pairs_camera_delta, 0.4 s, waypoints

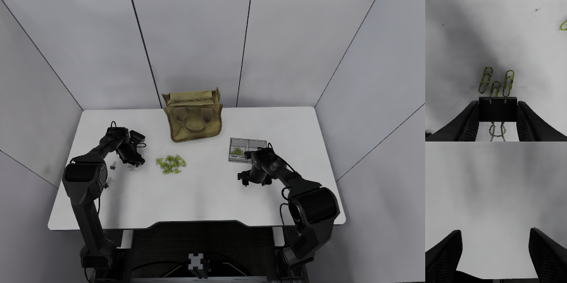R 165 165 997, 0 52 86, 100 -1 0, 60. L -344 91 1099, 0 53 85, 88 40 -25, 32. Camera 1030, 0 -51 -86

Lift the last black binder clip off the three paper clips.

R: position x=+0 y=+0 z=+0 rotation rx=-0.3 ry=+0.1 rz=+0.2 grip=+1 | L: position x=+0 y=-8 z=-11 rotation rx=+0.4 ry=+0.0 rz=+0.0 grip=-6
